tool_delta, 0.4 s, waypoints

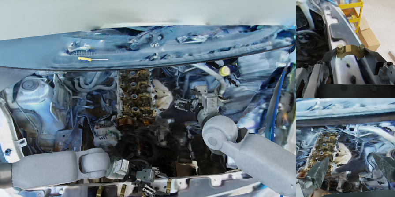R 144 844 507, -17 58 80, 98 1 21, 88. L 60 989 184, 85 50 -16, -18 0 -98, 54. Camera 1960, -1 87 50, 100 1 0

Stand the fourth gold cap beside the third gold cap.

L493500506500500501483
